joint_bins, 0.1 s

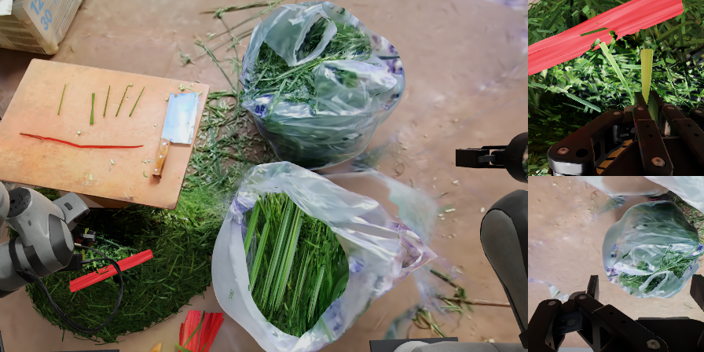R joints -3 -63 -7 -160 -2 126 -7, 351 -433 791, 48 2 -88, -2 100 1, 88. L joints 7 26 -5 -159 -21 185 25, 338 431 327, 0 0 -100, -1 100 0, 10. Camera 38 -48 1460, 39 -1 -92, -3 -100 -1

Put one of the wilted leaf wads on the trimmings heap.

128 128 128 128 128 128 128 255 129 134 127 130 129 132 128 1
